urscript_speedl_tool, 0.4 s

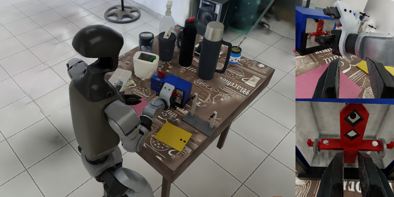R 118 830 835, 54 37 76, 81 -1 -58, 14. L -39 768 760, 100 2 2, 3 -33 -95, 30. Camera 864, 0 71 70, 100 0 0

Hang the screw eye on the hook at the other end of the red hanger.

speedl(in_tool([-0.001, 0.000, 0.016, 0.00, 0.00, 0.00]), a=5) # right
rq_move(255) # right
speedl(in_tool([0.000, 0.000, 0.000, 0.00, 0.00, 0.00]), a=5) # left
rq_move(159) # left
